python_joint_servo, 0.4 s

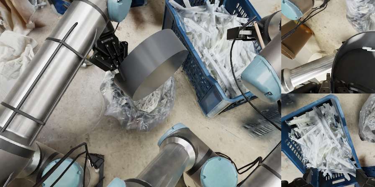R joints 45 -126 112 -95 -71 -41, 372 -301 412, 46 1 -89, 1 100 2, 88. L joints 64 -90 90 -42 -135 -247, 262 48 397, -78 -41 -47, 62 -60 -50, 6. Camera 14 -4 978, 32 0 -95, -1 -100 -1
right.servo_j([0.783, -2.201, 1.947, -1.655, -1.234, -0.708])
right.gripper.move(0.088)
left.servo_j([1.115, -1.574, 1.574, -0.740, -2.363, -4.317])
left.gripper.move(0.006)

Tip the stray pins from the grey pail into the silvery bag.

left.servo_j([1.199, -1.439, 1.577, -0.547, -2.416, -4.012])
left.gripper.move(0.000)
